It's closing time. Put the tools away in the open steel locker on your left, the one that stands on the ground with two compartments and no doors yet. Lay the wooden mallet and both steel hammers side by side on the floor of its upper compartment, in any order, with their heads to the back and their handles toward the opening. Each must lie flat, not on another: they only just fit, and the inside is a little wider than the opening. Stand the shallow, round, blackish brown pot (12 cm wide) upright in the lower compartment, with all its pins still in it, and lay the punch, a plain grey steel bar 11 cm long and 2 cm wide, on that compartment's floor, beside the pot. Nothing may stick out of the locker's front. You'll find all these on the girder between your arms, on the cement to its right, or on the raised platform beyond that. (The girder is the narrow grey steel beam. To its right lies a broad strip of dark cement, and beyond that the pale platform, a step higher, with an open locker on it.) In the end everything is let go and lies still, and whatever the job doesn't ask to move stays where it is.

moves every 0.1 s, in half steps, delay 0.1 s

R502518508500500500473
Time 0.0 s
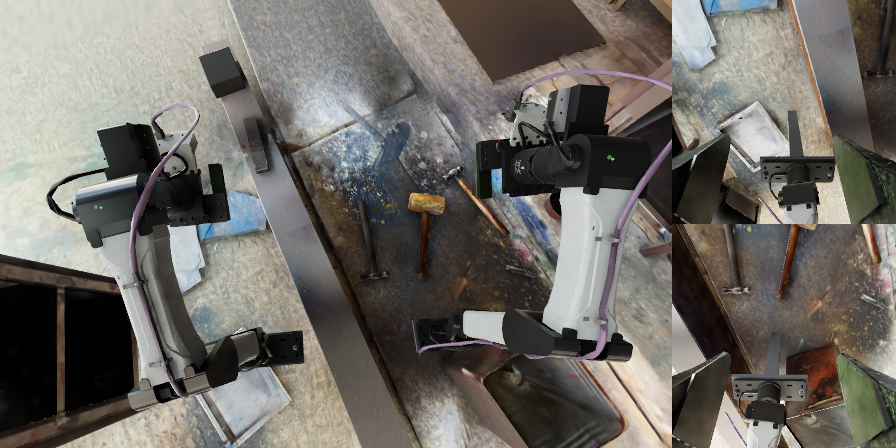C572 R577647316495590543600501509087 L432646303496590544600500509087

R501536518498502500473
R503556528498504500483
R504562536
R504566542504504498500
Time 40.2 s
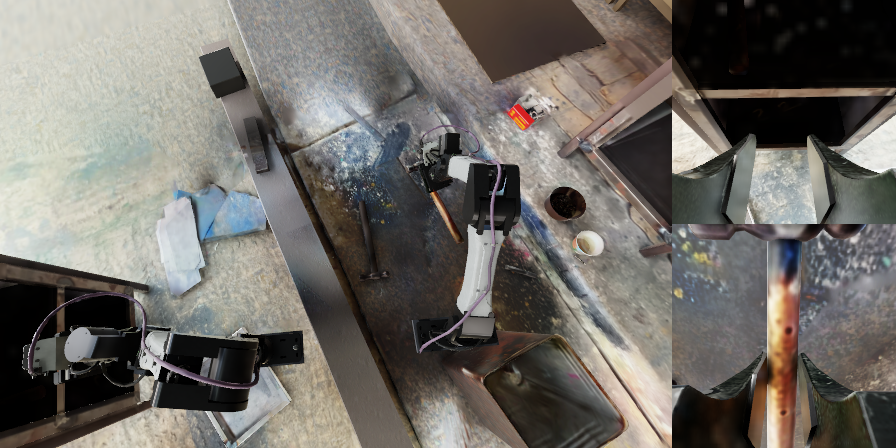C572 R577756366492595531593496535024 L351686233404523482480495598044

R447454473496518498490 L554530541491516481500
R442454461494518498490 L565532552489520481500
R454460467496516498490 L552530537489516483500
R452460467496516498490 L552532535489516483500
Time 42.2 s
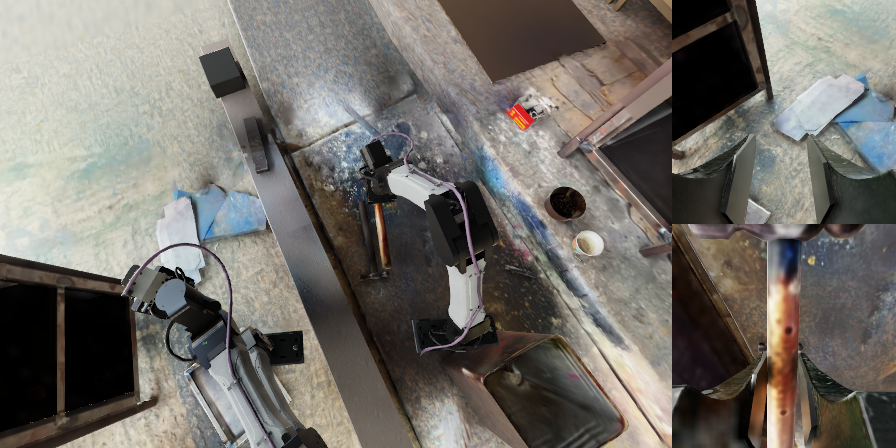C572 R527732343498595530600500509024 L393682271411527537539504592044

R462464456498518496490 L557504513487516489500
R456458454500518496490 L569500522489524489500
R464458462500516498490 L552498511488516491500
R460452466502514498490 L550500505488514491500
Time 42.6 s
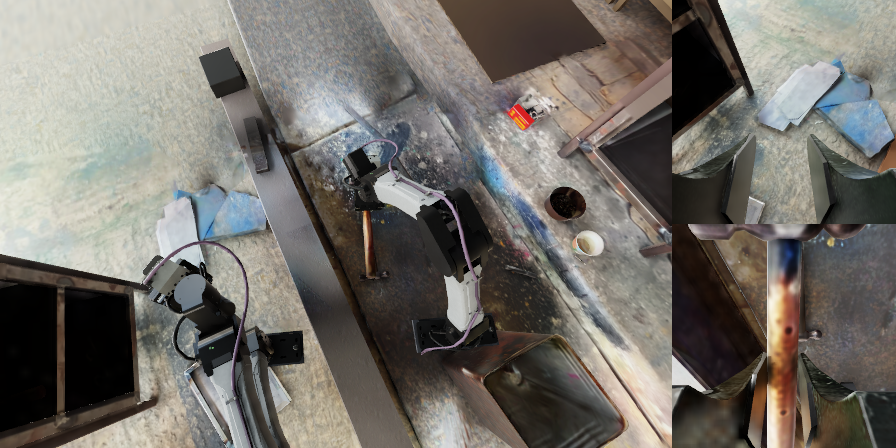C572 R518729336499596529600500504024 L403681276418529549552505585044

R458448470504516498490 L558502503488518493500
R467452480504514498490 L550498503490516493500
R459444476504514500490 L550496499490516495500
R457440472504514500490 L552496499488516495500
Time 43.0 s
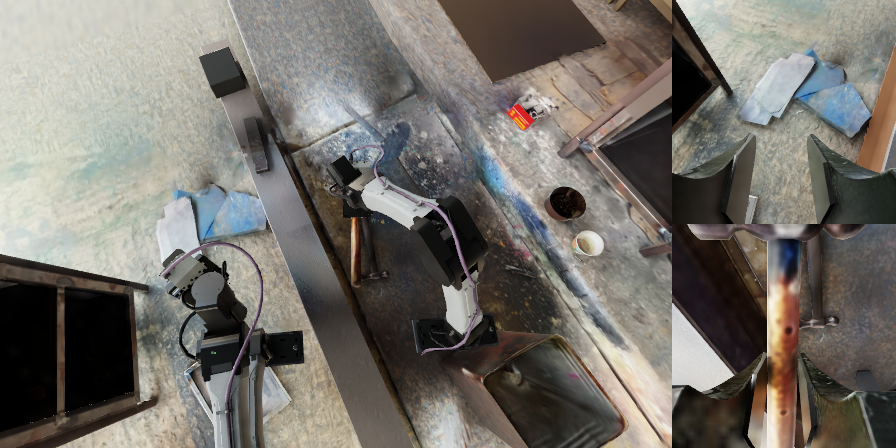C572 R510725330500596529600500500024 L413680280426531559563505577044

R467444476504514498490 L548496499488516495500
R464438470504512498490 L548494497490516495500
R462432468502512498490 L548496495488518497500
R473438477502510496490 L544496494488516497500
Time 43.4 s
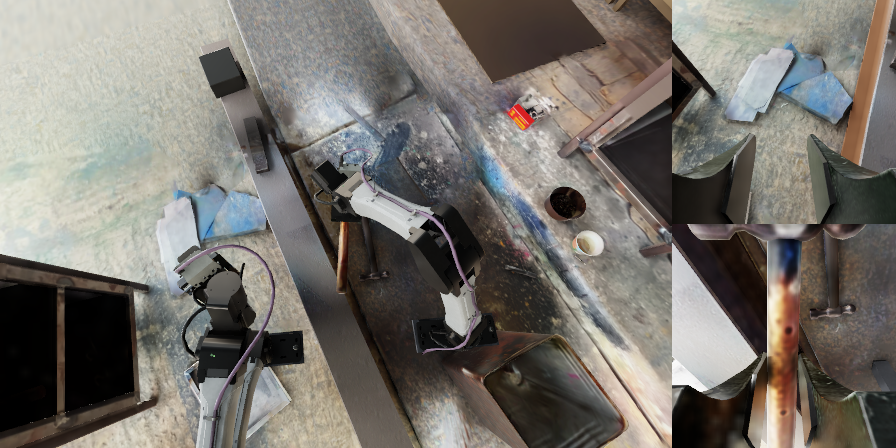C572 R502719325500596529600501496024 L422679283435533569574505567044

R477440479502510496490 L550494495488520497500
R485446481502508496490 L556494493488522499500
R495452484500508494490 L572494496486528501500
R499458488500506494490 L572498494486528503500
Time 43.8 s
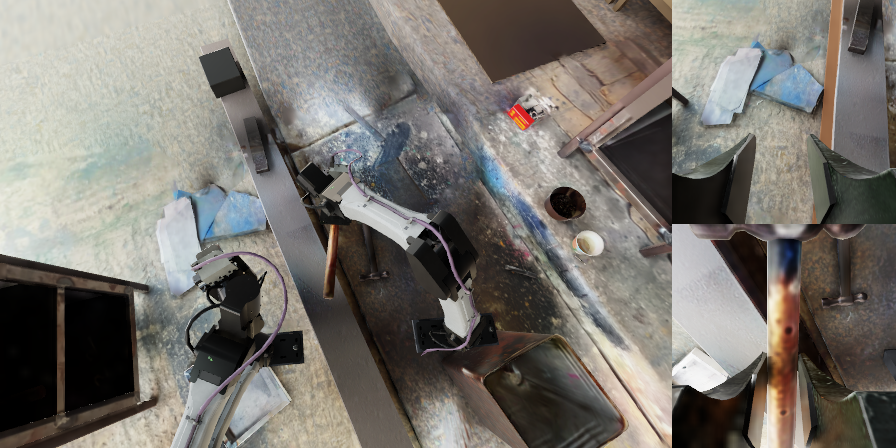C572 R495713321500596529600502493024 L434677285450534580585502552044

R501462490502506494490 L567498492486526503500
R500466492502504494490 L563496489486524505500
R501466490502504494490 L563492487488524505500
R498464492 L567492488488524507500
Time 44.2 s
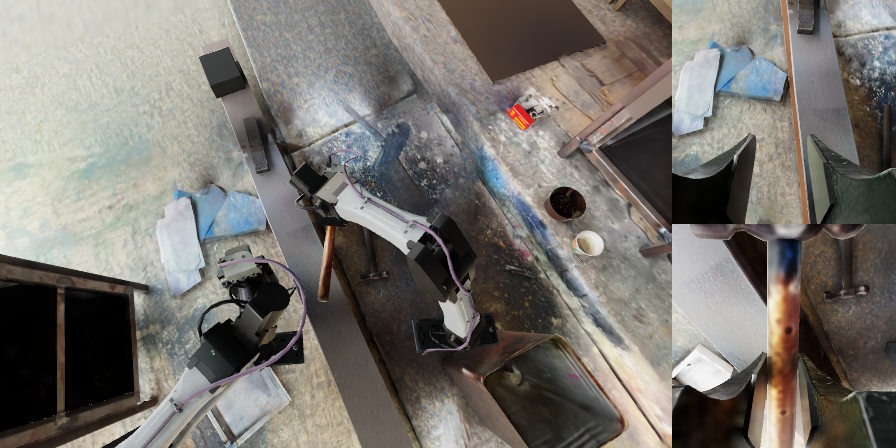C572 R493709319501596529600501492024 L450675285471537588595501531044

R496466492 L565496485489522509500
R498466492 L565498485491522510500
R498468492 L563498487491520512500
R504476494 L563502489491518512500
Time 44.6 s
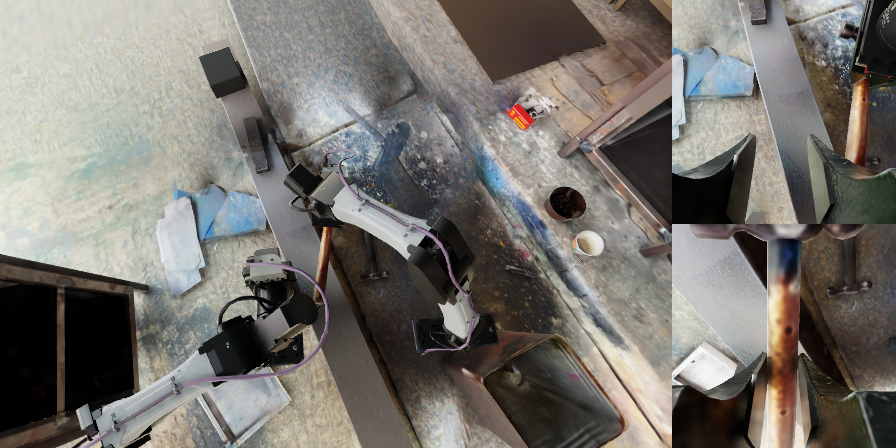C572 R491706317501596530600502491024 L465674284489540591599500512044

R508482498 L566504494491518514500
R512488501500502494490 L568508496491518514500
R512488503500502494490 L566514503491516514500
R510488505 L560518509491512510500
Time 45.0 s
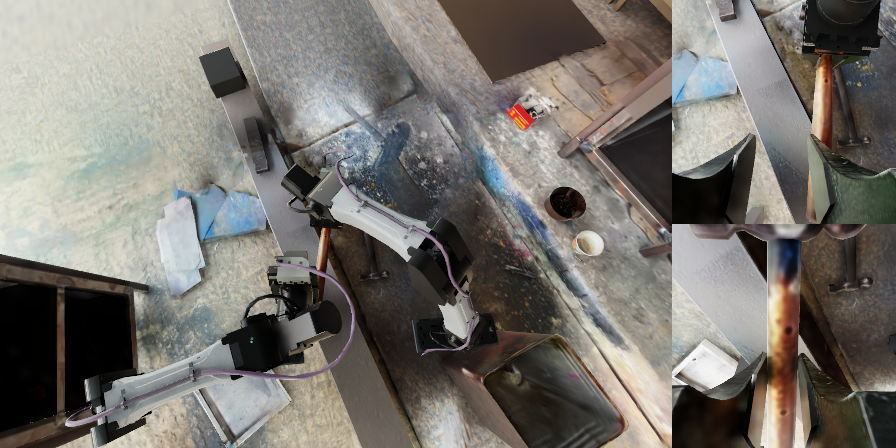C572 R490704316501596529600502491024 L476676282498543590600505500044

R510488507 L554520511489512509500
R508492504 L548520511489512509500
R508498502 L540518508489512511500
R508500502 L528514505491510512500
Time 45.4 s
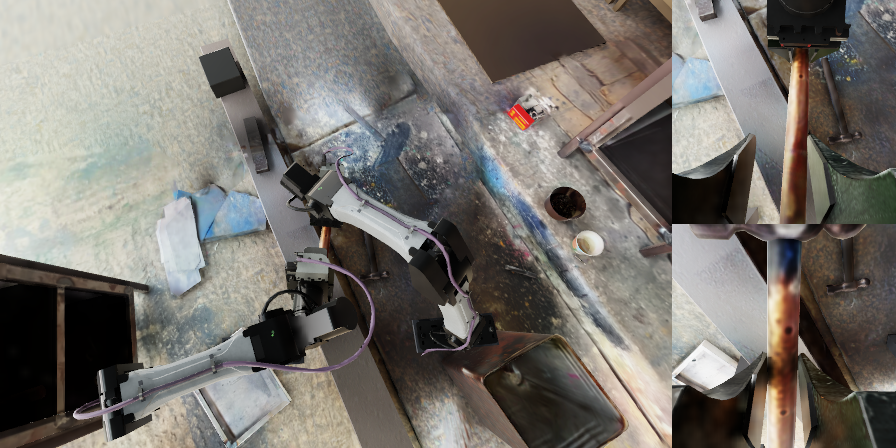C572 R491703317502595530600501491024 L484678284502545589600505495044

R506502502 L522516505491508512500
L516516507491508512500
L514520509489506513500
L512522509489506513500
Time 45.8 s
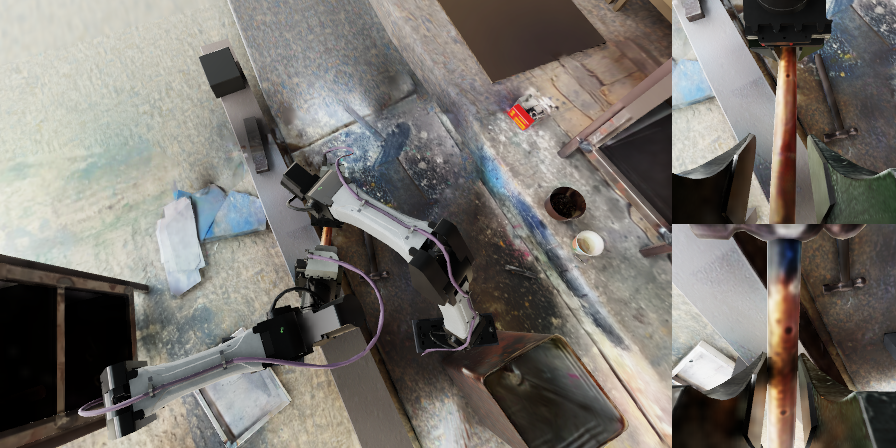C572 R492703317503595530600499491024 L488680285505546589599506492044

L510526507489506515500
L510524507489506513500
L504522504491504514500
L500520502491504514500
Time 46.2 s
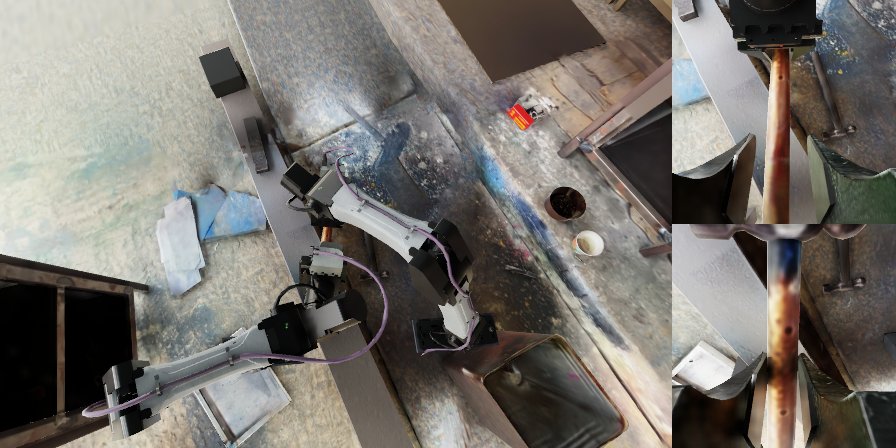C572 R492703317503595530600499491024 L490681286506548588599506490044

L498518500491504514500
L496520500491502516500
L494520500491502516500
L494518500491502516500
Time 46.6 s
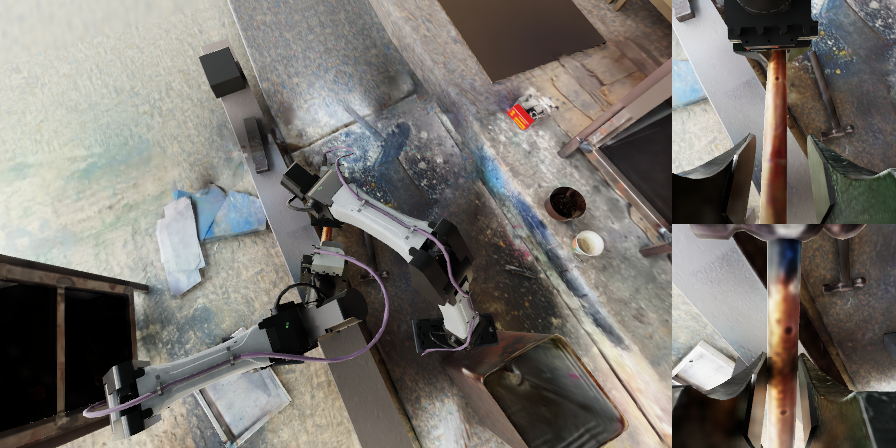C572 R492703317503595530600499491024 L491682286507548587599506489044

L494514500493502512500
L494506498496502508500
L494502498498500506500
L496500498
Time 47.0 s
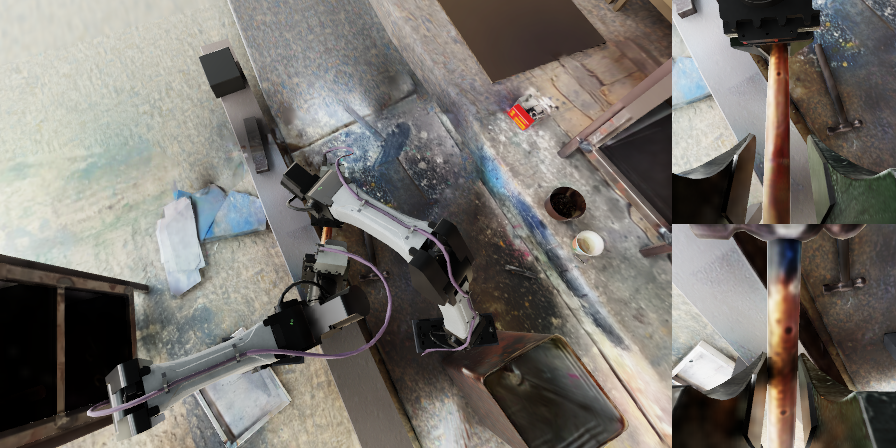C572 R492703317503595530600499491024 L490684286505551586599510488044

hold
hold
hold
hold
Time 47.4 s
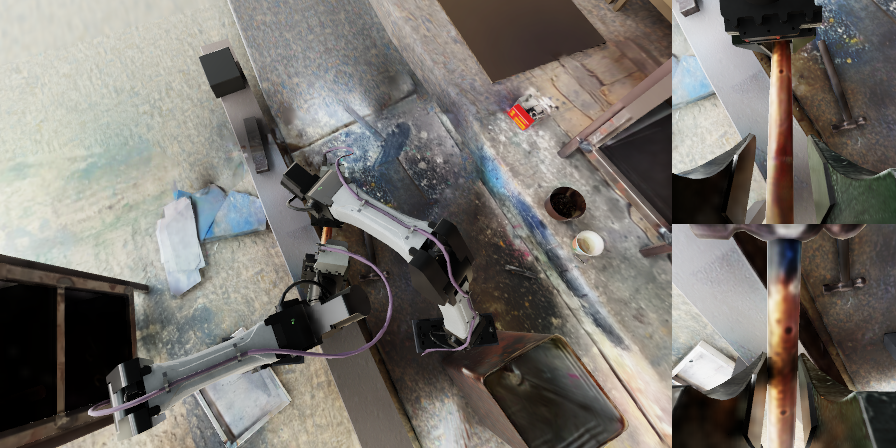C572 R492703317503595530600499491024 L490684286504552586598512488044

hold
hold
L500516508502500498517
L497534514504500496517
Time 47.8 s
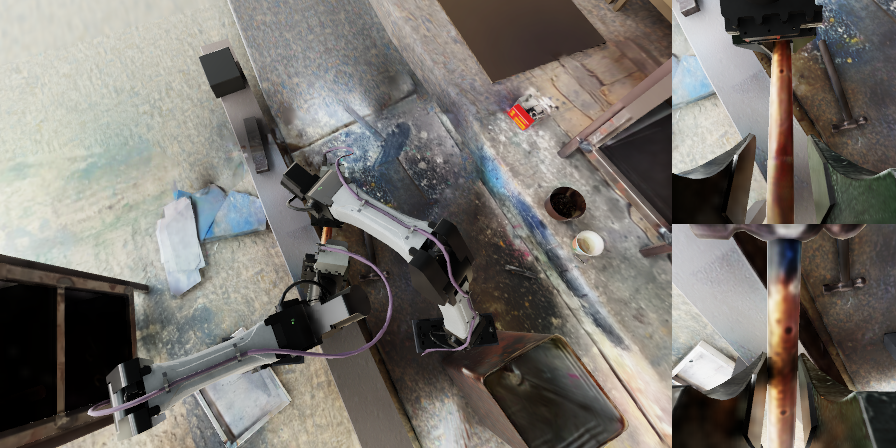C572 R492703317503595530600499491024 L490684286504552586598512488047

L495554520506500496511
L493566518506502498500
L501550516506504496500
L507540514506504492500
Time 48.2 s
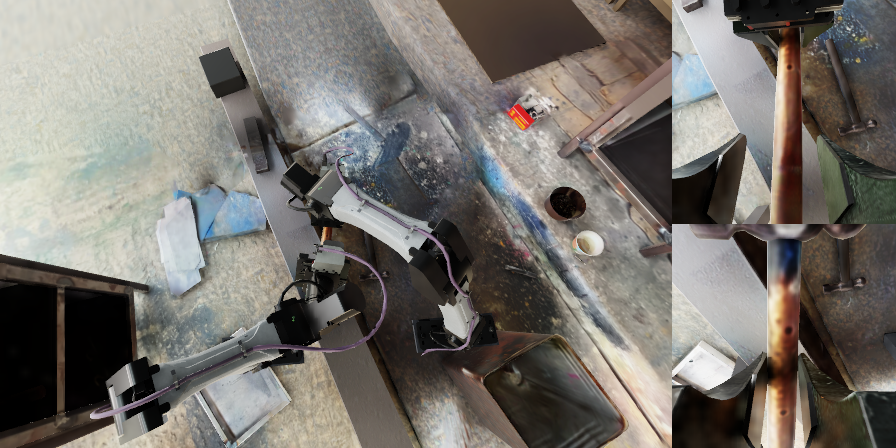C572 R492703317503595530600499491024 L487691288502550586598514490060

L509534513504504492500
L505536510504504494500
L506534508
L504526504
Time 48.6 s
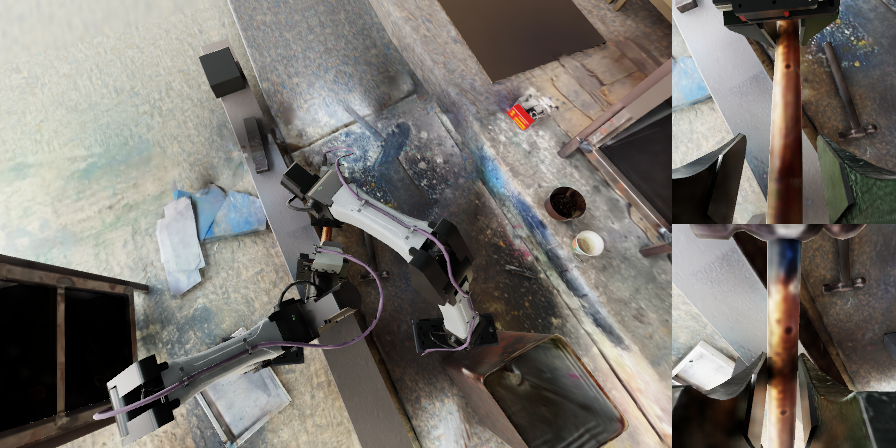C572 R492703317503595530600499491024 L487695290503549587599512489060

L504524504
L502526502
L500532502
L498534502
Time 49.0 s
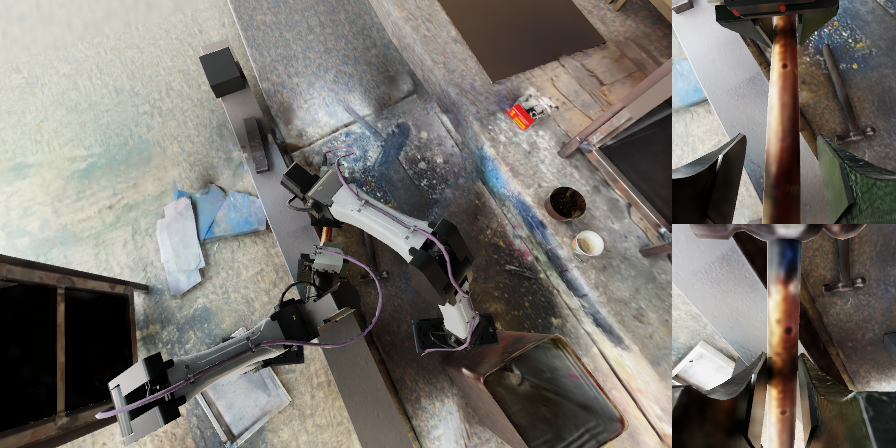C572 R492703317503595530600499491024 L488698290504548588599511489060

L498526502
L500518500
L500514498
L498516498
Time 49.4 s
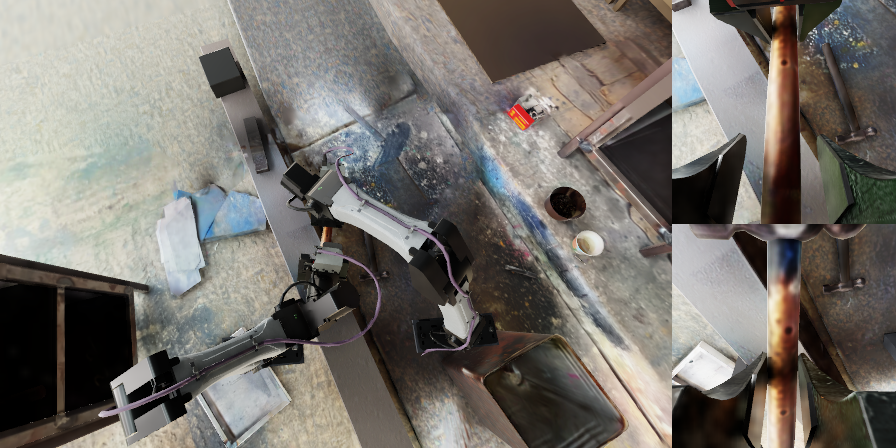C572 R492703317503595530600499490024 L488699291504547588599511489060

L498516498
L498516498
L498514498
L496512498
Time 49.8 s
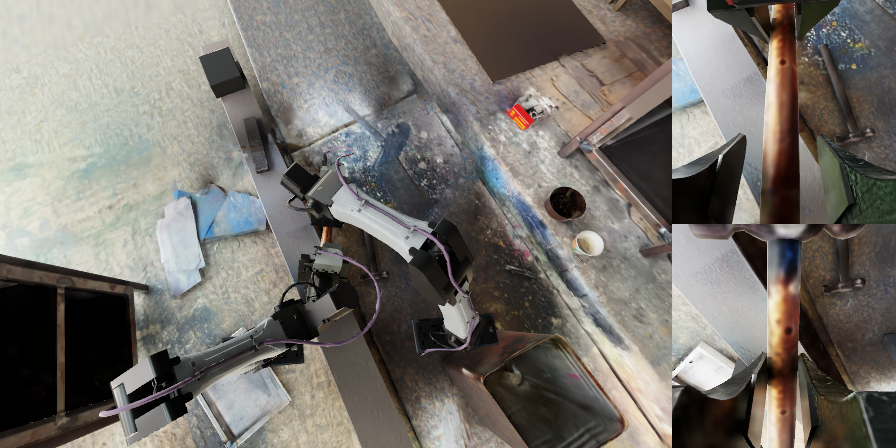C572 R492703317504595530600499490024 L488700291505547588599510489060

L496508498
L496506498
L496504498
L496504498
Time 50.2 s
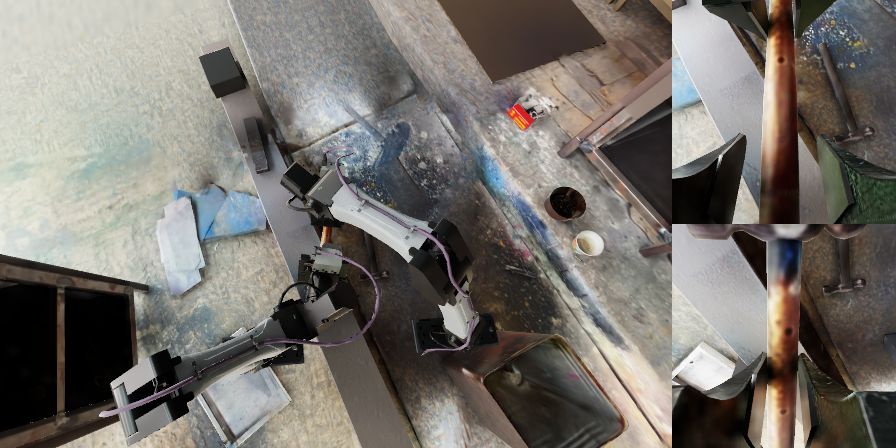C572 R491703317503595530600500490024 L488701291506547588599510488060

L496504498
L496502498
L496502498
L496502498
L496502498
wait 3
L498502500500500502460
L498500500500500502460
L500500500500500500460
L500498502500500500474
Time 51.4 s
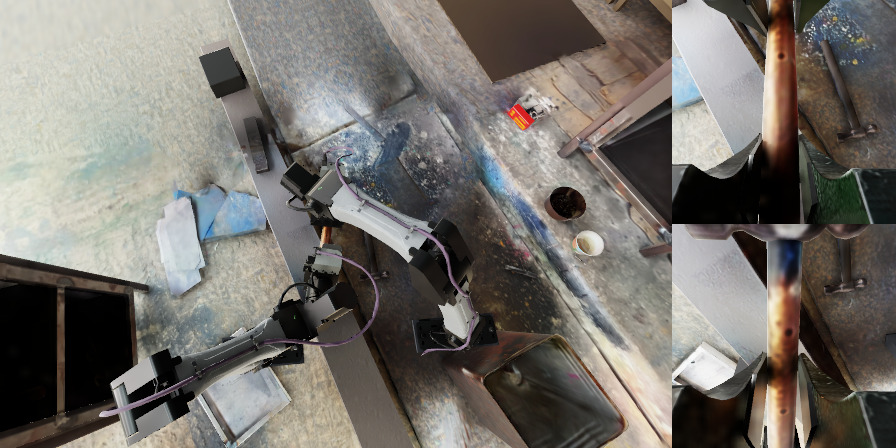C572 R491703317503595530599500490024 L488702290506548588599511488027

L500498502500500500474
L500498500500500500474
L500498500
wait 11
L502496502
L502496502
L502496502
L502496502
L502496502
L502496502
hold
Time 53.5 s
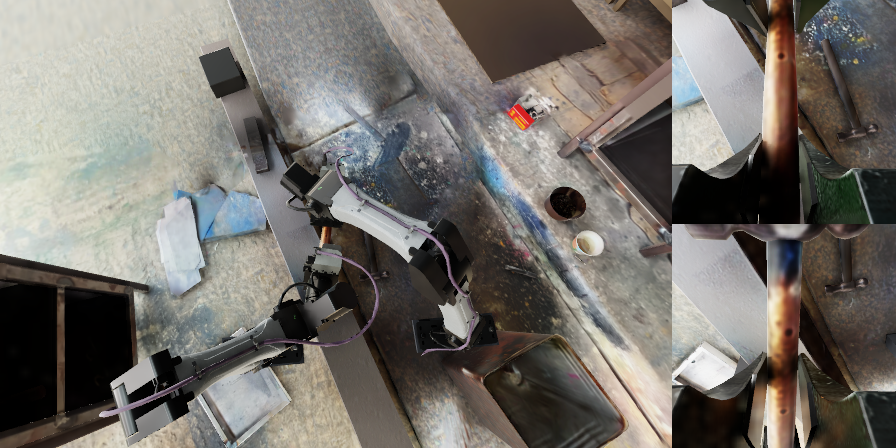C572 R491703317503595530600500490024 L487702290505548587599511488027

hold
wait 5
R502500498500498498525
R502500498500500498525
R502500500500500500522
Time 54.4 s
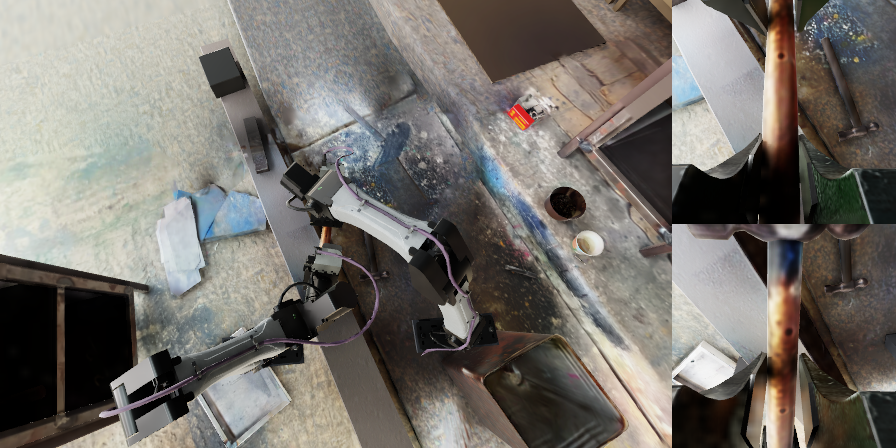C572 R491703317503595530600500491036 L487703290505551586598513486027

L509482511511494491490
R496500504502506502500 L515474519515492487490
R496500502 L515474519515492487490
R496500502 L513474519515492487490
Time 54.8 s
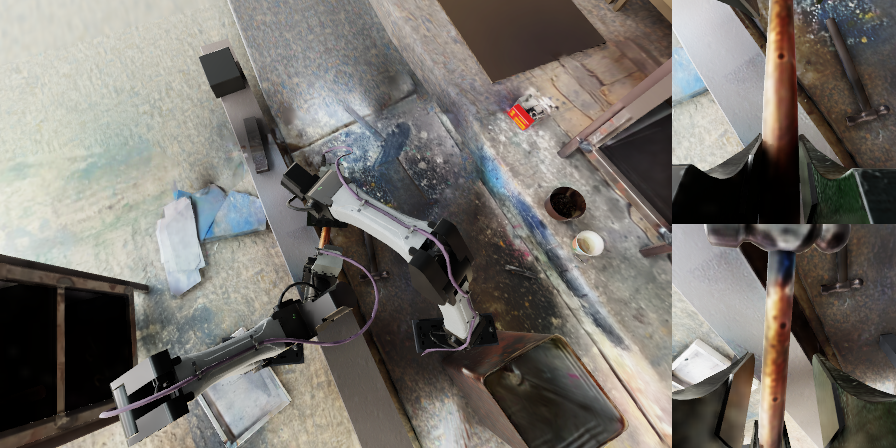C572 R492703316503596529600499493048 L486705288505554584597516484027

R498500504 L513474517515492487490
R498500504 L511478515513494489490
R498474500 L510484509509496490490
R500450496 L508492504504498492490
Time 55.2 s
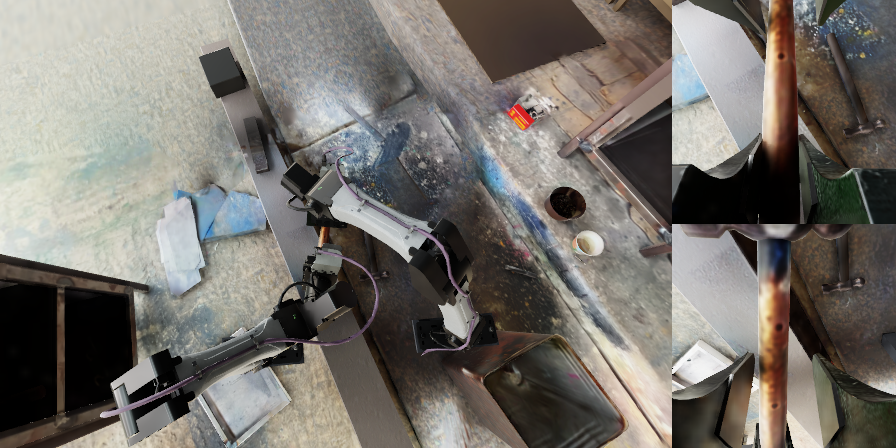C572 R492703316503596529600499491048 L486702290504549587598514488027

R522432501500500500500 L506502500500498494490
R546424508500498496500 L502510498500496496490
R548442503500496494500 L500512496
R566452507500494494500 L496522494500488496490
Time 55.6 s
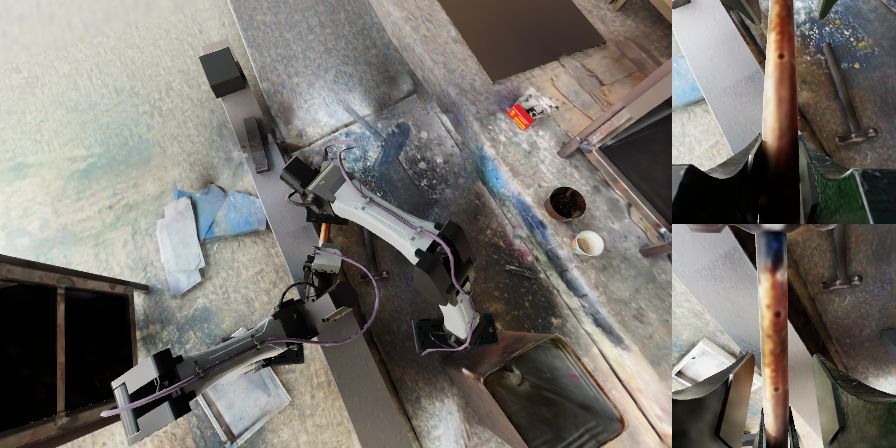C572 R493696317504595529599499490048 L487701291504547588599510490027

R580464510502492492500 L490530493500478492490
R596482509503488490500 L480538493503466490490
R604498508503488488500 L468538494507458486490
R591520513507484490500 L454524498511450485490
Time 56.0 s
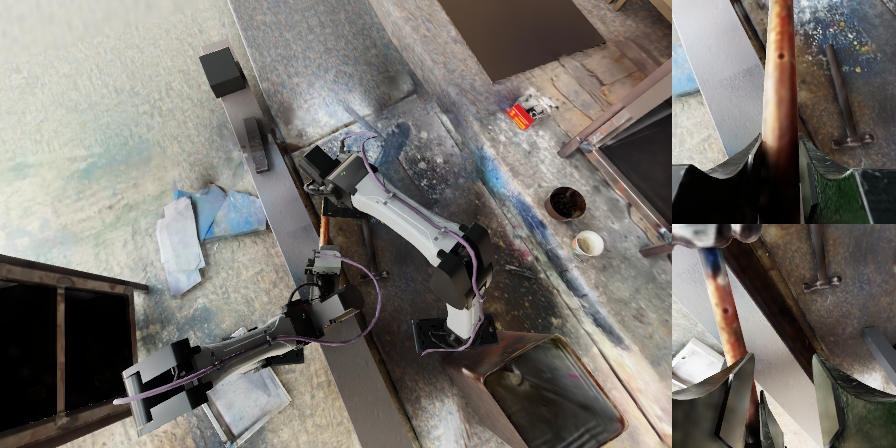C572 R505692318507596529599496490048 L488705290498546589600506500027

R575536520512482495500 L442510499513446483490
R555554529518482501500 L422492500513444487490
R538562538522482505500 L410478503513442491490
R524564543524484509500 L396464506510444499490
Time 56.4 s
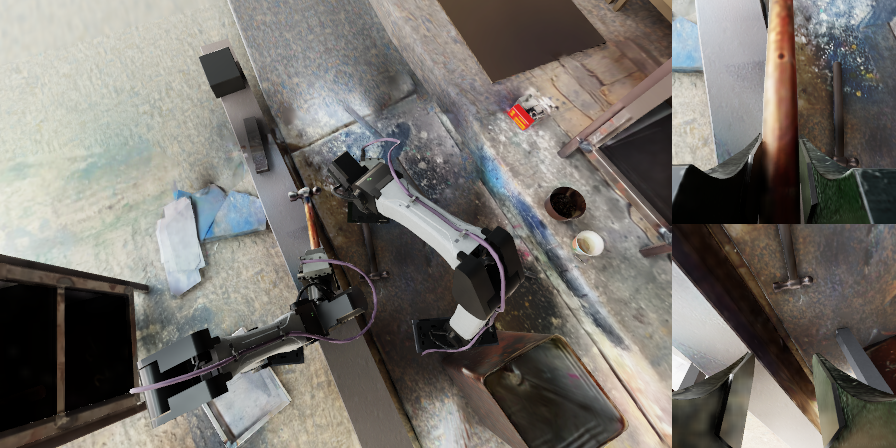C572 R519699317510596527600492495048 L484708291483543589597490523027

R516564543525486511500 L379456508506444504490
R506542538523488511500 L394462498503458512490
R508538532523490511500 L392458496499464516490
R510540529523490511500 L390458494495466520490
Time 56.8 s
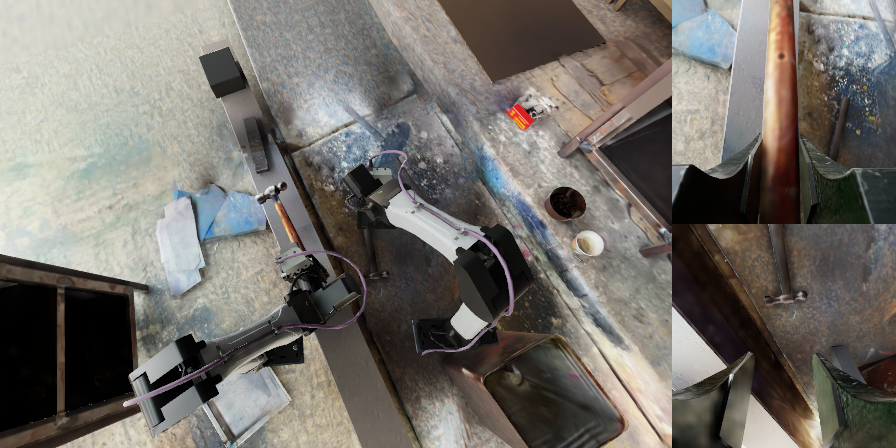C572 R524711318507595532600493498048 L474703294466542584587479546027

R511532523520490509500 L402464493493472520490
R513540517520490509500 L398466489489474521490
R511546517522488509500 L395468484487476523490
R509536515518490509500 L409474483485482523490
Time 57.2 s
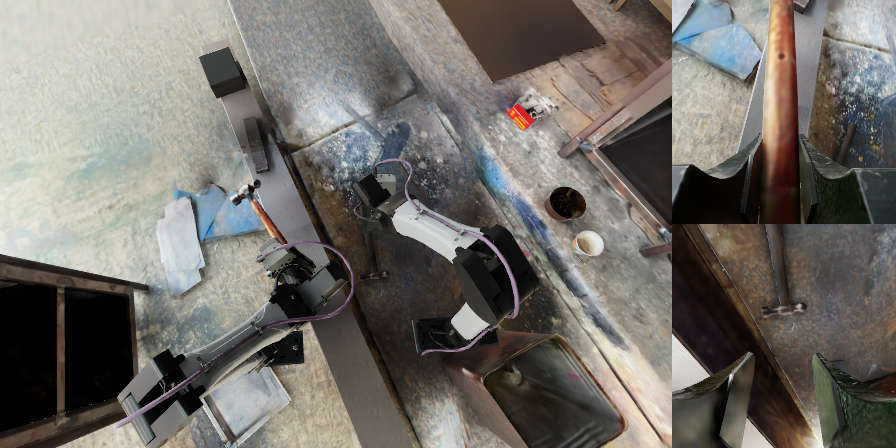C572 R528719318504593536600495500048 L463697296454541579578476558027

R503542518518490507500 L407476477481484523490
R493550524520490509500 L405480475477484525490
R493546518516490507500 L421486474477488523490
R495562514514490503500 L415486471477488521490
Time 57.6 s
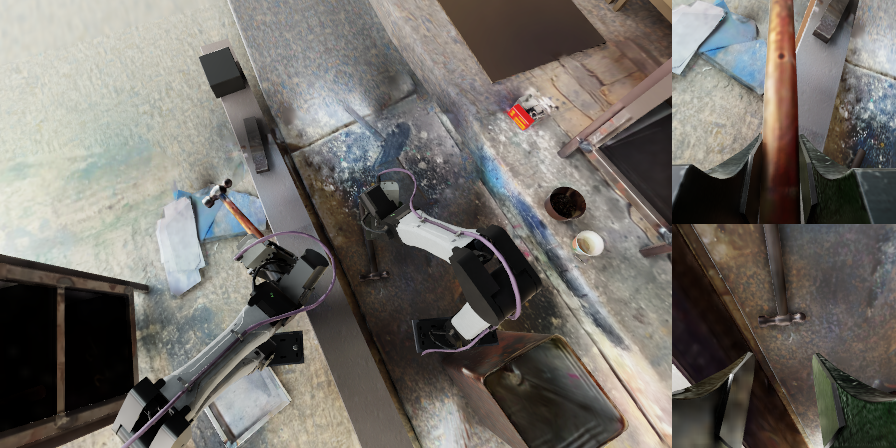C572 R530727317502591541600497503048 L451692297444540572570476567027

R493576516514490501500 L416488467475488519490
R495564512510490501500 L429492470477490517490
R497570512510490499500 L428492468479490517490
R493572518514490501500 L428494466477492515490
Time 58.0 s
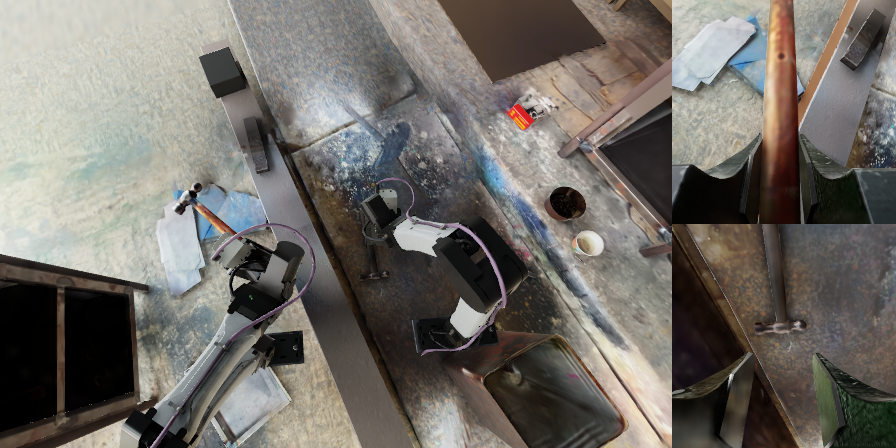C572 R530736317500591542600497505048 L440689295435539565563480575027

R491590516516490499500 L412490461479486511490
R496600508516490497500 L406492455479484511490
R491594510518490497500 L414498453475488511490
R487588513522488499500 L424504456476492509490
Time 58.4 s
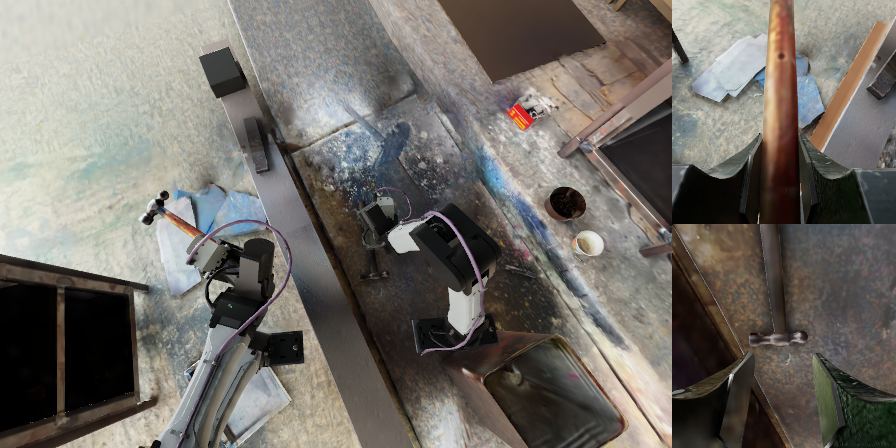C572 R531750316500590543600496507048 L425684291425537555553483583027

R487584515522488499500 L430506456478494507490
R489586513522488499500 L434504458480494503490
R491586512522488499500 L438502459484496503490
R489584511524488499500 L442500461486498503490
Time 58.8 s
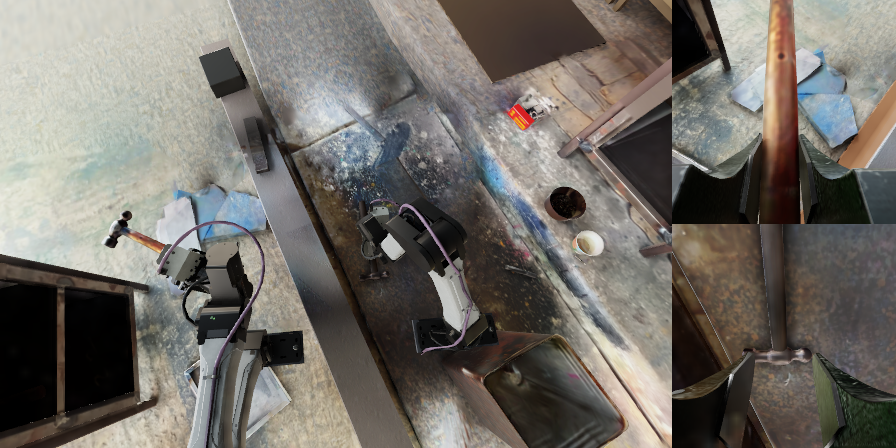C572 R530765316499588547599495510048 L411682283416537540540491591027

R487560517524490501500 L446500459490500503490
R483536525524492503500 L450498461492500502490
R480518529522494503500 L452498461494502504490
R485516527520494501500 L454498464496504504490
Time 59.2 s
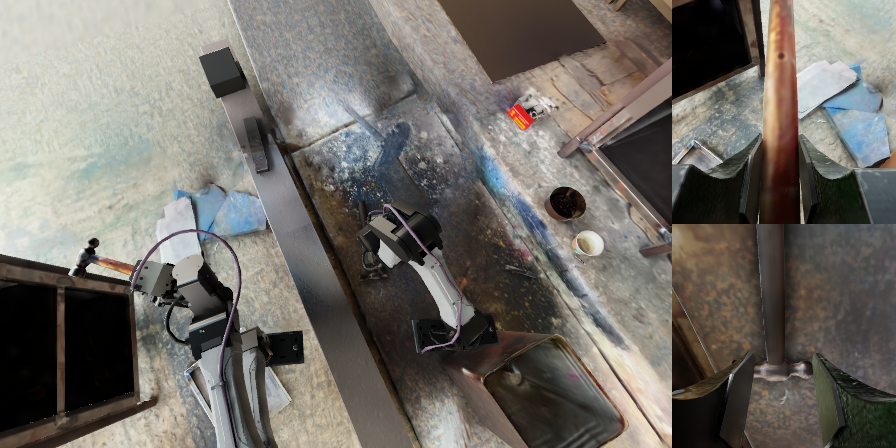C572 R530776314498586550599494513048 L399681272411537525526497597027

R491522516516494499500 L458498464498504506490
R498526506512494497500 L458498466500506508490
R500526504512494497500 L462498468503506512490
R498524504512494497500 L463496472505508514490
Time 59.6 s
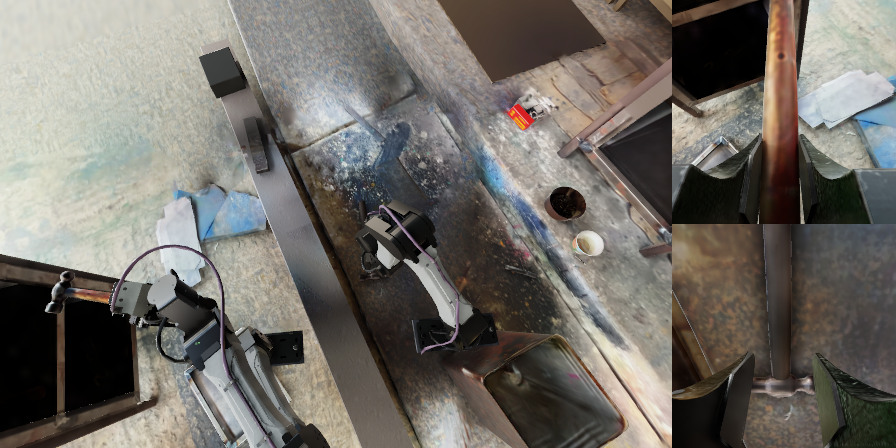C572 R529779316497584554599495513048 L391683259408537511512501599027

R498516506512494497500 L476488493505516514490
R498514506510494497500 L480482505507520516490
R498514506510494497500 L479480511509522519490
R500516506510494497500 L479480511509520519490
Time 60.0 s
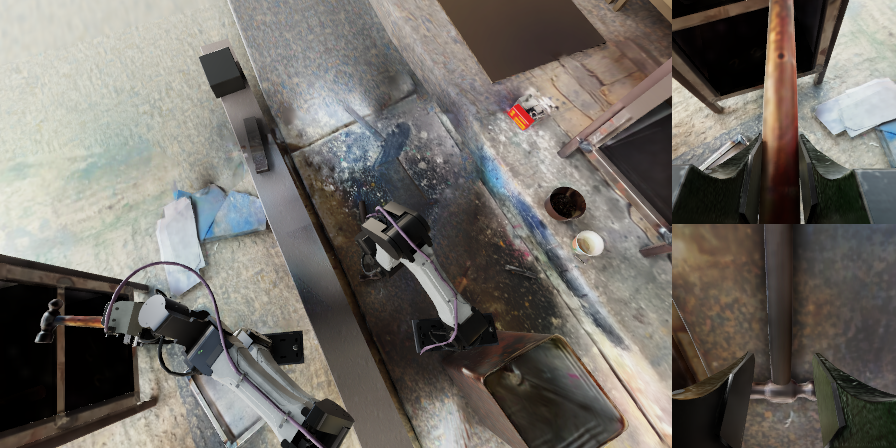C572 R529781316497584555599495514048 L387686249407536503504504600027

R502516502508494496500 L479478511509518519490
R502512502508496496500 L485472525509522517490
R502508502508496496500 L484470529509524519490
R500506504508496496500 L486468529509524519490
